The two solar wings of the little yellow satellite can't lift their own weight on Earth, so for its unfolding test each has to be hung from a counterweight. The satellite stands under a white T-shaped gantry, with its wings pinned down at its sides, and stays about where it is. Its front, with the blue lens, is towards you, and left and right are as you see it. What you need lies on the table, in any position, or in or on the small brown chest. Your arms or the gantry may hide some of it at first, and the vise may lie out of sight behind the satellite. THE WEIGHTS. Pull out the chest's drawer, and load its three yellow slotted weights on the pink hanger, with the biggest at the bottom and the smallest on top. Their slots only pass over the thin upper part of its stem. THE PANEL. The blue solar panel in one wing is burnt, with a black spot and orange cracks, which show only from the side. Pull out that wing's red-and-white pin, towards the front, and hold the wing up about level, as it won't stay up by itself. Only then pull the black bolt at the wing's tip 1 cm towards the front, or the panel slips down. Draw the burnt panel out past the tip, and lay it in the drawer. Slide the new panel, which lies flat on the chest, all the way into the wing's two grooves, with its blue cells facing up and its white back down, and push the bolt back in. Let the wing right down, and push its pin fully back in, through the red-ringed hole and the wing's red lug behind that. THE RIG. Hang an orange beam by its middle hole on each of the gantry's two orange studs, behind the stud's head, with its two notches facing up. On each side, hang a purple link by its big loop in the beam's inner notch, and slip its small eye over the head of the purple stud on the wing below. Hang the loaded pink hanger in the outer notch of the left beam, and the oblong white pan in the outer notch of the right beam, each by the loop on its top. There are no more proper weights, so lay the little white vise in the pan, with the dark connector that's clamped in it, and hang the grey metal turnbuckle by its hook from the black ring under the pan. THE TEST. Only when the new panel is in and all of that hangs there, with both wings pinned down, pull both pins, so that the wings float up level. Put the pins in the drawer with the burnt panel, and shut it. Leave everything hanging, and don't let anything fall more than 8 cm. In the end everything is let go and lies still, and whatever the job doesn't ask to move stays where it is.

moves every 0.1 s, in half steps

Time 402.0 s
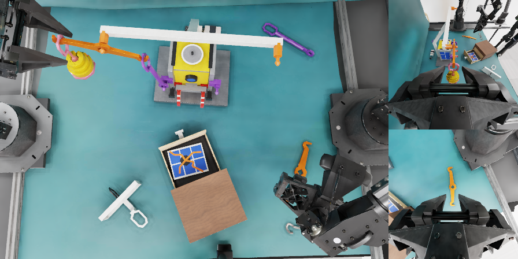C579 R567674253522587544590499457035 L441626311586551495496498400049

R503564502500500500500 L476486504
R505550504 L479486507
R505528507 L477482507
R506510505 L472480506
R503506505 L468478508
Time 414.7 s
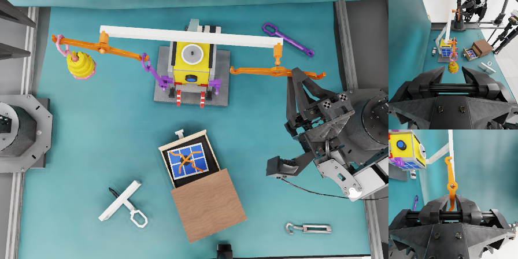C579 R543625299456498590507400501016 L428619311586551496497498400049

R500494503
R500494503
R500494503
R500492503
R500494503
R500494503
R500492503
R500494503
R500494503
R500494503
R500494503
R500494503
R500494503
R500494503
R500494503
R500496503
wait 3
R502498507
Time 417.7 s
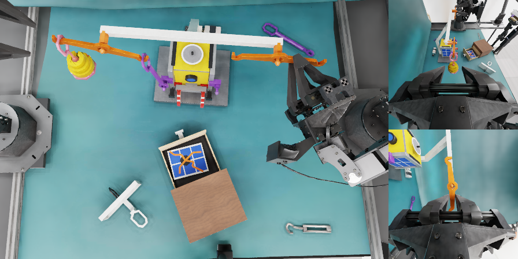C579 R544623305457496590508400500016 L428619311586551496497498400049

hold
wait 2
R498506499
R497510495499498502490
R499510494
R499508494
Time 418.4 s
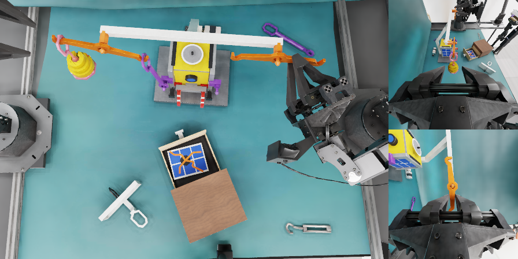C579 R544624305456496590508400500016 L428619311586551496497498400049

R498506496
R498506496
R498506496
R498506496
R498506496
R498506496
R498506496
R498506496
R498506496
R498506496
R498506496
R498506496
R498506496
R498506496
R498504496
R498504496
R498504496
R498502496
hold
R500502497
R498500496
R498502496
R498502496
R498502496
R498502496500498500521
R498500496500498500521
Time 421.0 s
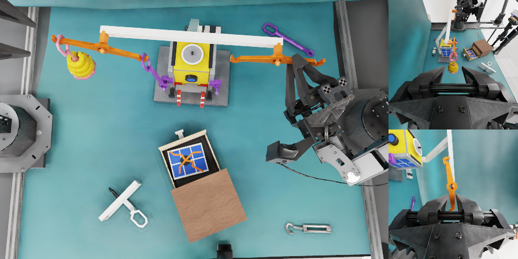C579 R543625305456497590508400500027 L428619311586551496497498400049

R507500478500500500516
R515500461
R520502447
R519500444
R518514458493500492500
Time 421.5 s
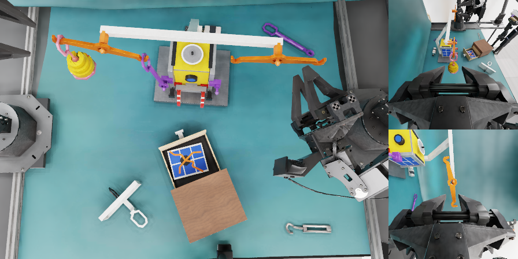C579 R547625298457496590507400499036 L428619311586551496497498400049

R514528473488500486500
R515550494484504475500
R515566510481506467500
R519576518476506463500
R525578523474508462500
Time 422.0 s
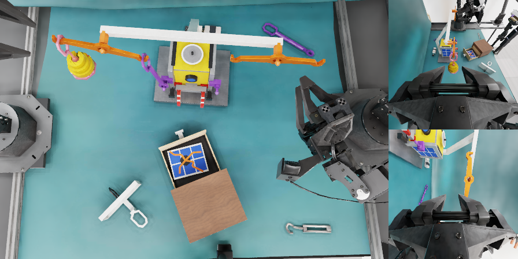C579 R551638298461517591486402513036 L428619311586551496497498400049

R532578528473512463500
R536576529471514466500
R540574530469516468500
R542572531468516469500
R544568532467518474500
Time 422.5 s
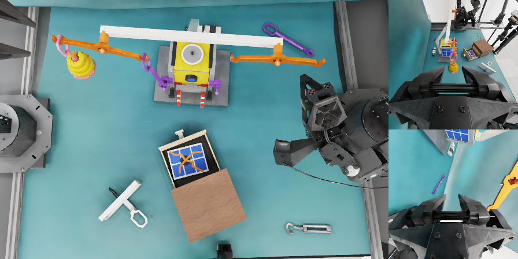C579 R559654305479544587466413536036 L428619311586551496497498400049

R546566532465520477500
R546560532464522481500
R546556532464524484500
R546552532465526490500
R543546529464528494500
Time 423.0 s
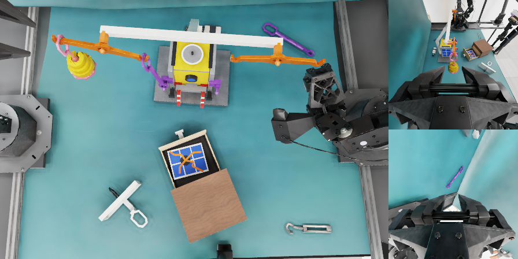C579 R569666313500567574466430563036 L428619311586551496497498400049

R540540530464528500500
R538536530466530504500
R536532529468532508500
R534530527470532509500
R526524528470534512500
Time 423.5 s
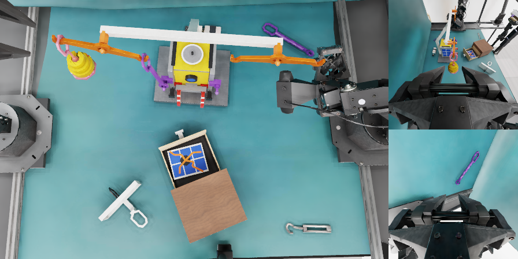C579 R578673320513583555487447584036 L428619311586551496497498400049

R520520529473534514500
R514518531474536513500
R504514531476536514500
R493512535476536514500
R483510540476536514500
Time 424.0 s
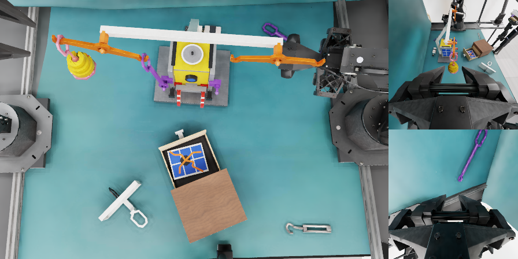C579 R582676327519591536513461591036 L428619311586551496497498400049

R473508547476536514500
R467508551476536514500
R460512557476534517500
R457514560475532519500
R465508544483522515500
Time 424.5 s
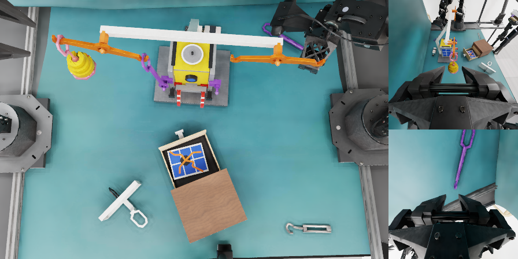C579 R578680338518598512542481589036 L428619311586551496497498400049

R466506539486516514500
R464508535489514514500
R469506539489514514500
R473504534490514513500
R474502530493510512500
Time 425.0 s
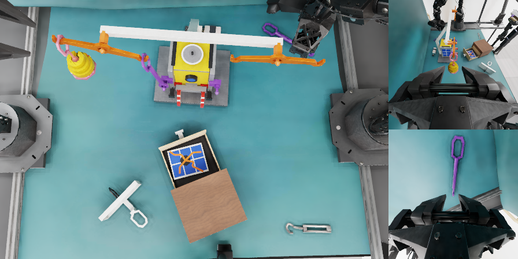C579 R575683345513599501553492584036 L428619311586551496497498400049

R476500527494508511500
R479500524497506510500
R478500521497506510500
R478500521497504510500
R479498524497504510500
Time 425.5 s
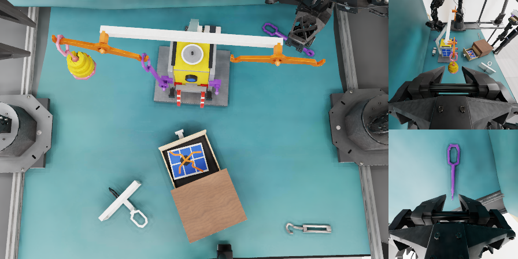C579 R573684348510599496557497582036 L428619311586551496497498400049

R482496519498504509500
R484494513499502507500
R485494509
R484494510503498505500
R485494509503498505500
R485494509503498505500
R485494509
R485494509
R487494507
R485492509
R485494506
R487494507
R487494507
R485494506
R487492507
R487494507
R487494507
R487494507
R485494506
R485494506
R487494507
R487494507
R487494507
R487492507
R487492507
R487494507
R485500506
R484504508
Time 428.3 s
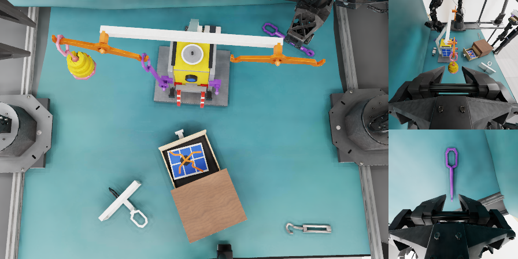C579 R572685349508600495559499581036 L428619311586551496497498400049

R483510505501498506500
R485512503
R484514500
R484514500
R486514499
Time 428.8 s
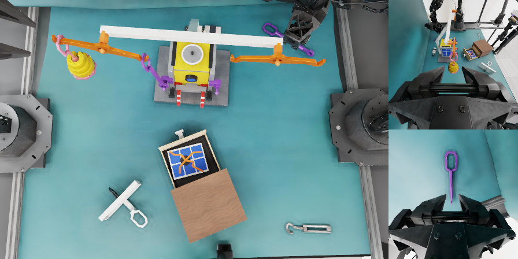C579 R571688350507600495559499581036 L428619311586551496497498400049

R487516497
R485516496
R485516496502496504500
R485514496
R487514494
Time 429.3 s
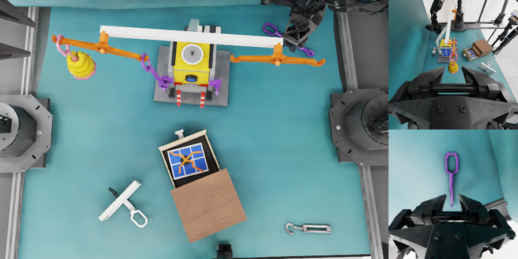C579 R571691350507600496559499581036 L428619311586551496497498400049

R488514496
R490512497
R488512496
R488514496
R490512497
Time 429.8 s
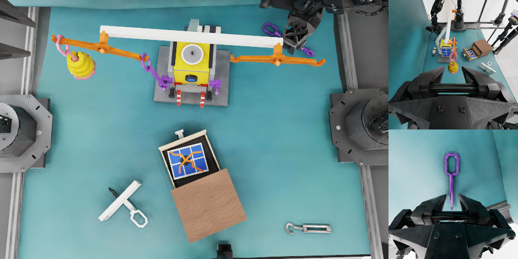C579 R571694350507600496558499581036 L428619311586551496497498400049

R490512497
R490512497
R490512497
R500500500500500500500
R500500500
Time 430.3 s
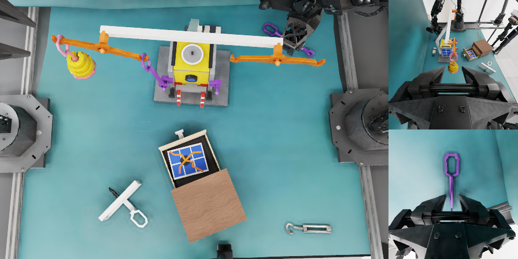C579 R571695350507600496559499581036 L428619311586551496497498400049

R500500497
R498498499
R497496498
R496496499
R493496499
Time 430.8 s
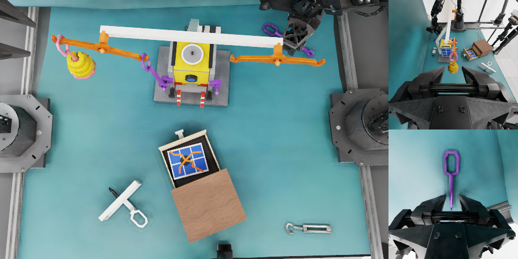C579 R572695350508600496558499581036 L428619311586551496497498400049

R493498499500500503464
R492496501500500503464
R492496501500500503478
R492496501502500504493
R493498499500500503493
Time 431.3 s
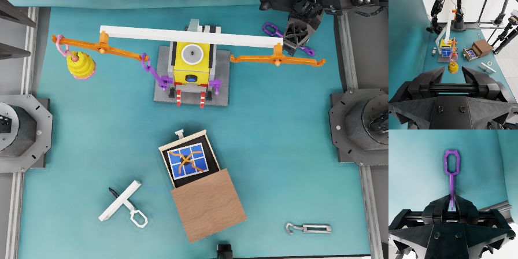C579 R572695350508600495558499581008 L428619311586551496497498400049

R490496503502500504493
R492498501
R492496501
R492496501
R492498501
R492496501
R492496501
R492496501
R492496501
R492496501
R492496501
R492498501
R494498501
R494498501
R493470505
R491444505502500504493
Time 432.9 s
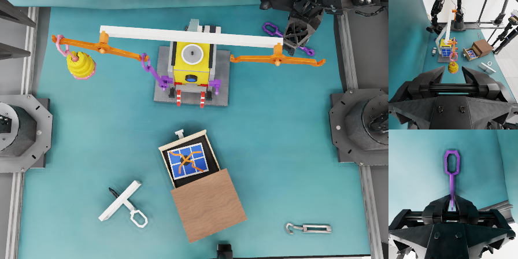C579 R571695350508600495559499581008 L428619311586551496497498400049

R485442506513490510493
R478454505523482516493
R474468500528476520493
R471474495529470521493
R471478492531470522493
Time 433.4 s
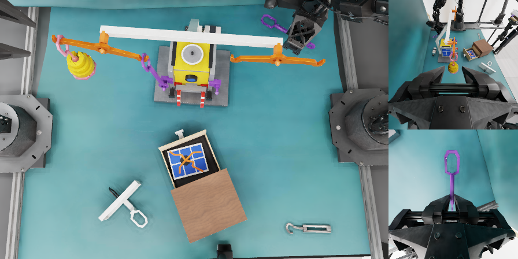C579 R567685350495599512548492587007 L428619311586551496497498400049

R469478494532470521493
R469478488532470521493
R468480485532468521493
R465482483529468521493
R465484480529468521493
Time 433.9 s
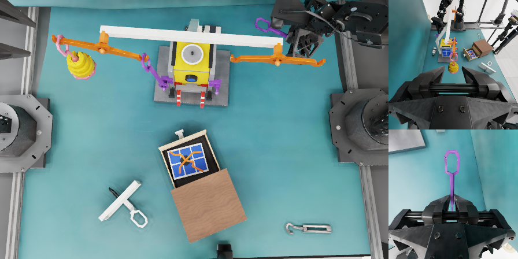C579 R562681348478593530532478592007 L428619311586551496497498400049

R463486476529468521493
R461486472529468521493
R457490464525466520493
R456492460525464520493
R449492452524464521493
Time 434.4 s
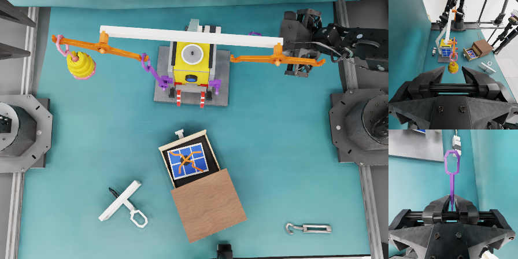C579 R553679341454579540512461591007 L428619311586551496497498400049

R447492448523466523493
R445496438517464524493
R444498432514464524493
R463502450509474515493
R465502447505478517493
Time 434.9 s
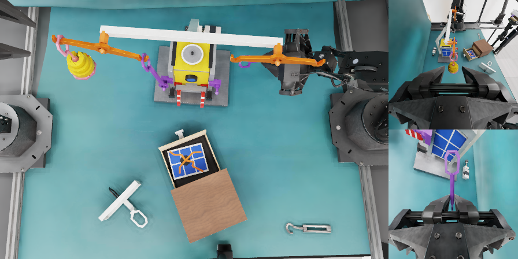C579 R543677329433565535499452588008 L428619311586551496497498400049

R463504437502478520493
R462504439502480520493
R461500436497482523493
R462500432492484527493
R466498437491486524493
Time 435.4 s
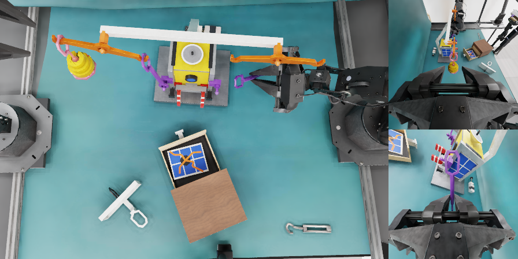C579 R535675316418551525496452587008 L428619311586551496497498400049

R465494434486488524493
R464492430478492528493
R474496446483494522493
R473494448480496522493
R467490445474498526493
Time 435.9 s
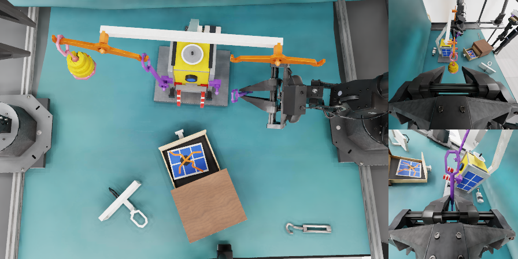C579 R529673306409539516500462593008 L428619311586551496497498400049

R457482438471496530493
R453476440471498533493
R446468452471500536493
R442464457473502537493
R441458468475504538493
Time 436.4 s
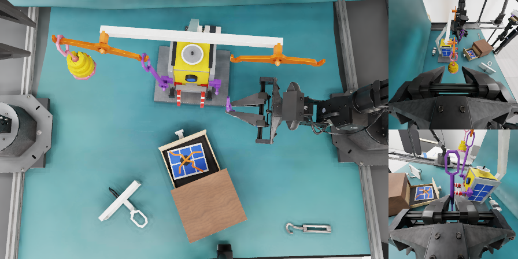C579 R520668295402519510507484599008 L428619311586551496497498400049

R440452473476504540493
R442446482479504542493
R446442488481506543493
R451440497482508545493
R454438500485510544493
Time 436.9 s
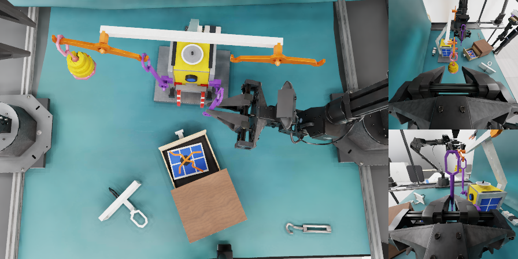C579 R508656293402487515515506599008 L428619311586551496497498400049

R459436506485510544493
R464438507486510543493
R470442509489508540493
R475450509491508537493
R486464517494506523493
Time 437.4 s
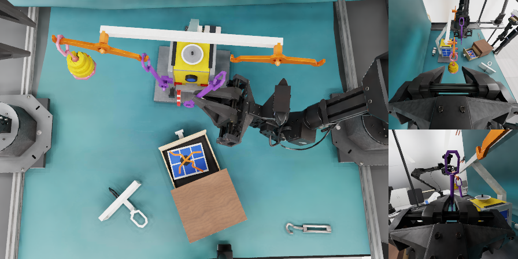C579 R502644296411462525519519596008 L428619311586551496497498400049

R494478526497504513493
R498488522
R499488530
R497490526
R499490524
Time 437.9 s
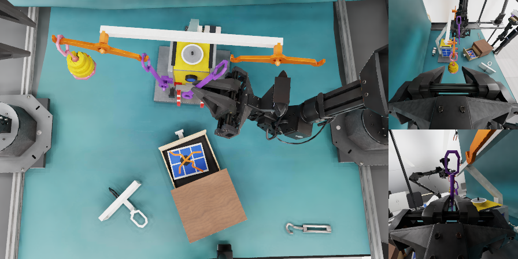C579 R501643300412460526519521596008 L428619311586551496497498400049

R500492516
R499492514
R499492514
R501492518
R501492518
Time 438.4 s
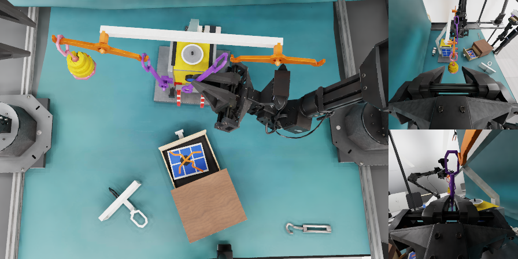C579 R501643304413459527519521596008 L428619311586551496497498400049

R499492514
R500492510
R502492504
R500492500
R500492500
R500492500
R500492500
R500492500
R500492500
R500492500
R500492500
R502494501
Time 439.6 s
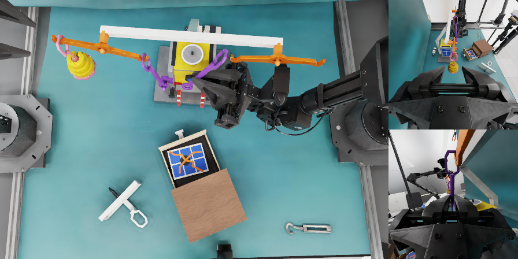C579 R501642305413459526519521596008 L428619311586551496497498400049

R500492503
R500496503
R500494503
R500496503
R500496500
hold
R500496503
hold
R500496500
R500496500
hold
R500496500
R500496503
hold
R500500503500500497493
R500504503497498495493
R500504503
R502508501
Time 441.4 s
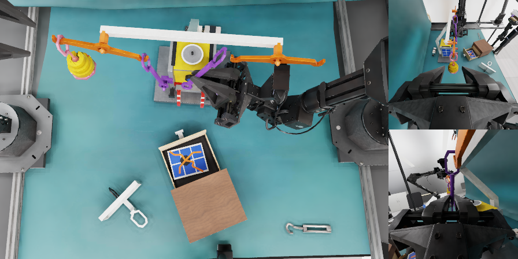C579 R501642306412460526519522596008 L428619311586551496497498400049

R503508500
R502506501
R502506501
R503506502
R503506502
R504506501
R503506502
R503506502
R503506502
R503506500
R503506500
R503504500
R503504500
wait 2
R501508498
R503516500501500496493
R501514498
R500514497
R500514500
R501514498
R501512498
R501512498
R498512499
R498510499
R498510499
R500510500
R498512499
R500510500
R500512500
R500510500
R500510500
R500510500
R500510500
R500512500
R498512499
R498512499
R498510499
R498510499
R500510500
R500510500
R500510500
R498512499
R510510497
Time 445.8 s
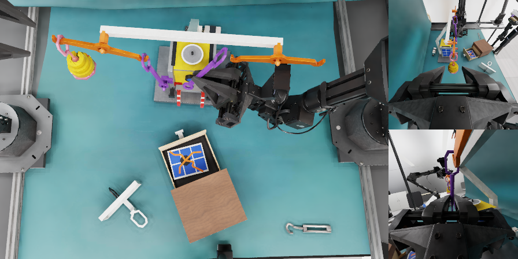C579 R502642306412461526519522596008 L428619311586551496497498400049

R519506495
R525508494
R525504491
R519514495500500497493
R514520496501498493493
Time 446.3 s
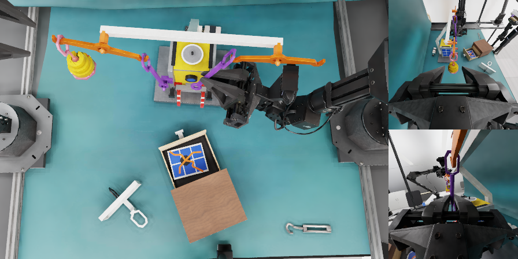C579 R506644306411463527520521596008 L428619311586551496497498400049

R510528497500498490493
R507536498500498487493
R507536501500498487493
R507538501500498487493
R512534502500498484493
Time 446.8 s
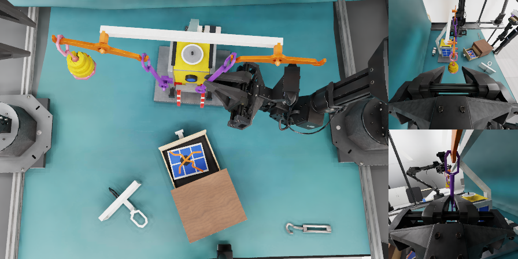C579 R508648305409468525519520596008 L428619311586551496497498400049

R516532500501498483493
R517530501499498482493
R517528498499496482493
R517526498501498483493
R516528500501498486493
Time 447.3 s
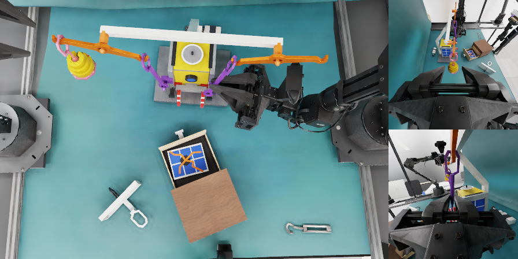C579 R511653305405478523519519596008 L428619311586551496497498400049

R514524498502498488493
R514522498502498488493
R513520500502500488493
R511520499502500488493
R513522500502500488493
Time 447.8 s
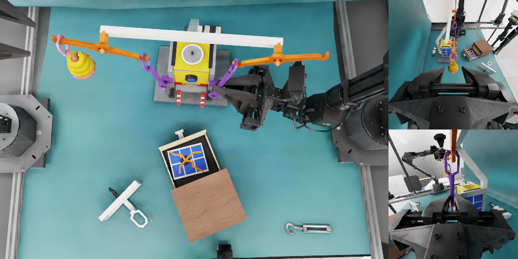C579 R514656305404484522520517596008 L428619311586551496497498400049

R511518499500498490493
R507516501501500493493
R504512501
R503510500
R503510500
R503510500
R501510498
R502510497
R502510497
R503510500
R502510497
R501510498
R502512497
R502510497
R502510497
R502510497
R501510498
R502510497
R501508498
R502510497
R502510497
R502510497
R502512497
R502510497
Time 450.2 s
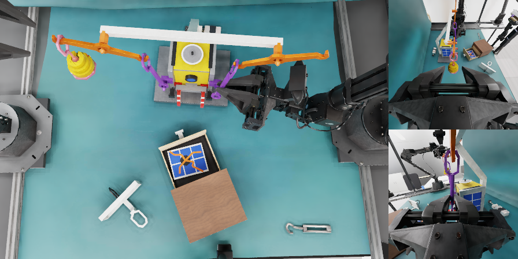C579 R515657305403487522520517596008 L428619311586551496497498400049

R501508498
R500506497
R501508498
R500510503505500497493
R499512507511498496493
R498512509512498497493
R500512513512500497493
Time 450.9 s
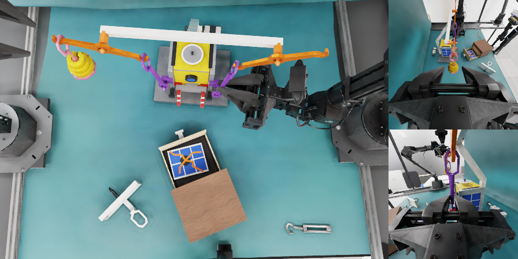C579 R515657306403486521519512597008 L428619311586551496497498400049

R500508513512500497493
R499508514512500497493
R500508516508502496493
R499510514504504498493
R498508509
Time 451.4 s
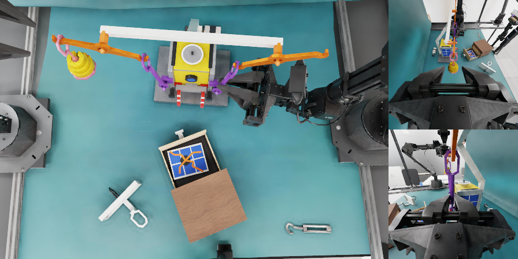C579 R515657307403485519519505598008 L428619311586551496497498400049

R498508503
R496508502
R496506502
R496506502
R496506502
R498506503
R496506502
R496506502
R496506502
R496506502
R497506500
R497506500
R496506502
R496506502
R496506502
R496506502
R496506502
R496506502
R497504500
R497506500
R496506502
R496506502
R494504501501500498519
R496506502501500498519
R512500497501500498515
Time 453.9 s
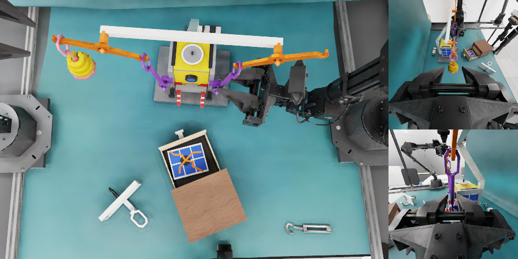C579 R515658307403486520519505598024 L428619311586551496497498400049

R529494495
R533498488491500498500
R526502483482498496500
R514514476468496492500
R508520473460496489500
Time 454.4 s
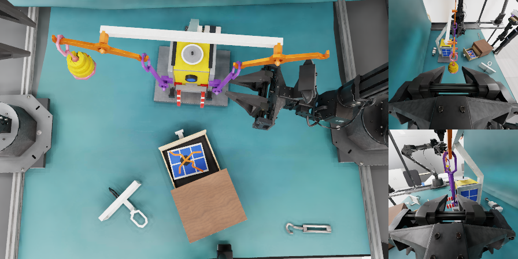C579 R520659305403491521519517597025 L428619311586551496497498400049

R503522474456496488500
R501522476456498488500
R497520475456500491500
R496518473457500494500
R491514473455500495500
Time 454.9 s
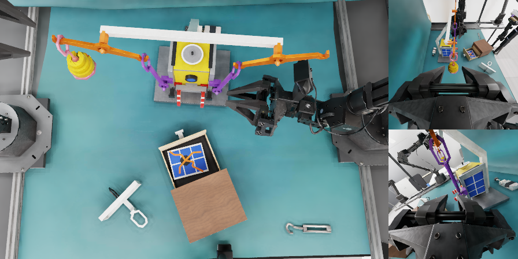C579 R520663300402506521521548585025 L428619311586551496497498400049

R487510474455502495500
R484504475455504495500
R480500474456504498500
R476496473456504501500
R473496473456504501500
